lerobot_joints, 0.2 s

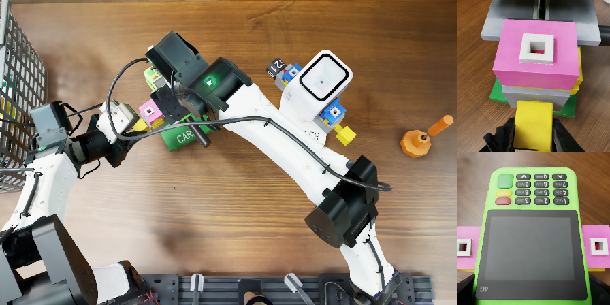R joints 47 126 126 -59 6 8, 385 136 197, 42 30 -86, 60 -80 1, 73. L joints 21 88 46 -23 47 58, 340 244 109, 54 -59 -60, -75 -66 -3, 25. Camera 30 32 906, 30 1 -95, 0 -100 -1
{"right_j1.pos": 47.2, "right_j2.pos": 126.1, "right_j3.pos": 125.6, "right_j4.pos": -58.7, "right_j5.pos": 6.1, "right_j6.pos": 8.1, "right_grip.pos": 71, "left_j1.pos": 20.7, "left_j2.pos": 87.6, "left_j3.pos": 46.0, "left_j4.pos": -23.3, "left_j5.pos": 47.3, "left_j6.pos": 57.9, "left_grip.pos": 25}

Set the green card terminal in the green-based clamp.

{"right_j1.pos": 47.1, "right_j2.pos": 126.2, "right_j3.pos": 125.7, "right_j4.pos": -59.2, "right_j5.pos": 5.4, "right_j6.pos": 8.0, "right_grip.pos": 55, "left_j1.pos": 19.2, "left_j2.pos": 88.9, "left_j3.pos": 45.7, "left_j4.pos": -22.6, "left_j5.pos": 45.5, "left_j6.pos": 57.4, "left_grip.pos": 20}
